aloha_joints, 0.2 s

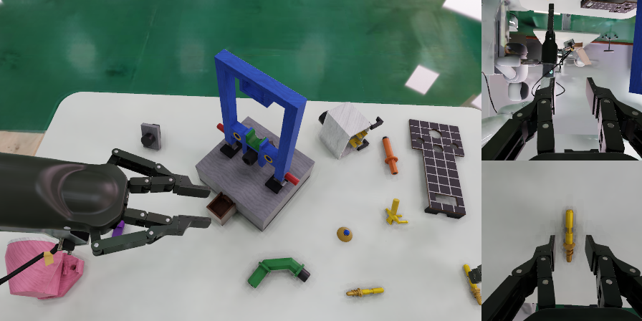R joints 114 -29 -100 69 -88 -69 98, 324 -443 47, 0 1 -100, 1 -100 -1, 34. L joints -109 32 96 -59 15 79 -165, 360 58 317, 4 -93 -36, 100 7 -7, 34. Camera 238 -3 651, 49 4 -87, 2 -100 -3
[-1.908, 0.554, 1.673, -1.031, 0.253, 1.381, -2.884, 0.36, 1.986, -0.505, -1.749, 1.213, -1.537, -1.213, 1.709, 0.36]

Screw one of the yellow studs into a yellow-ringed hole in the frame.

[-1.908, 0.554, 1.673, -1.031, 0.253, 1.381, -2.884, 0.37, 1.958, -0.517, -1.754, 1.209, -1.546, -1.184, 1.717, 0.37]
